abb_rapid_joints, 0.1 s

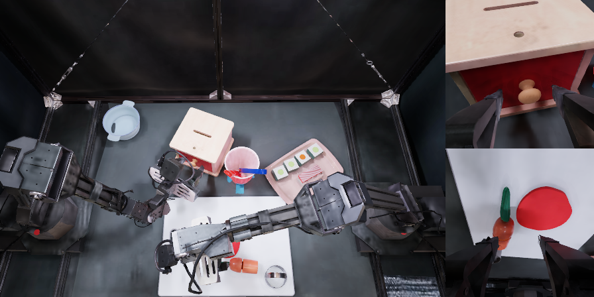R joints 12 45 -37 1 103 5, -103 -12 85, 4 -37 -93, 99 15 -1, 47. L joints -4 23 44 107 60 -156, 156 82 55, 80 -49 -35, -53 -85 -1, 50. Camera -230 -25 937, 45 2 -89, 0 -100 -2
T_ROB_R: MoveAbsJ [12.0,44.7,-36.8,1.3,103.0,4.5], vmax, fine, tool0;
T_ROB_R: g_MoveTo 46.8;
T_ROB_L: MoveAbsJ [-3.7,23.3,44.4,107.4,60.5,-156.1], vmax, fine, tool0;
T_ROB_L: g_MoveTo 49.7;

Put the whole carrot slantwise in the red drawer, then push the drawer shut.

T_ROB_R: MoveAbsJ [12.8,47.2,-43.8,1.3,105.9,5.9], vmax, fine, tool0;
T_ROB_R: g_MoveTo 46.7;
T_ROB_L: g_MoveTo 50.0;
